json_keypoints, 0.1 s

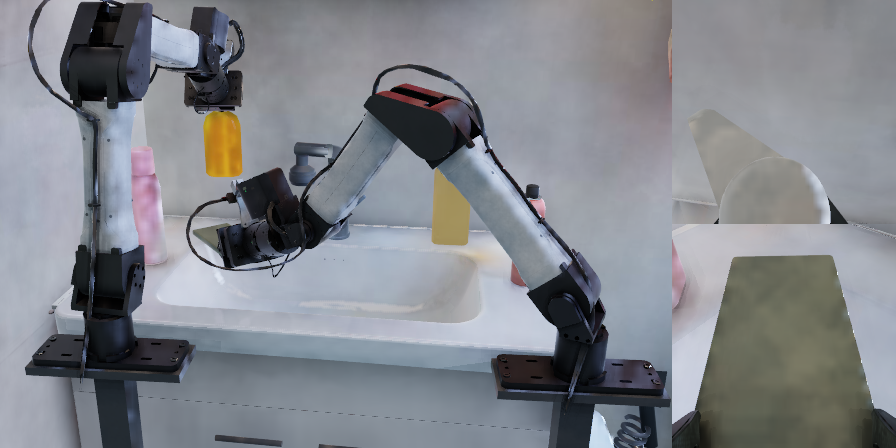R 311 199 183, 74 54 -40, 60 -80 1, 65. L 520 271 387, 87 7 -49, 8 -100 0, 25. Camera -853 -76 659, 93 9 -35, 9 -100 0
{"right": {"points": [223.0, 133.8, 230.6, 286.0, 233.3, 182.3, 336.9, 164.8, 182.9]}, "left": {"points": [415.9, 261.8, 445.9, 521.7, 248.2, 386.6, 518.0, 293.0, 386.6]}}

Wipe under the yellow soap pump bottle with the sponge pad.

{"right": {"points": [222.9, 133.8, 230.7, 297.9, 217.3, 182.5, 325.0, 180.8, 182.9]}, "left": {"points": [416.4, 262.1, 444.7, 520.6, 260.6, 384.4, 519.0, 280.6, 384.5]}}
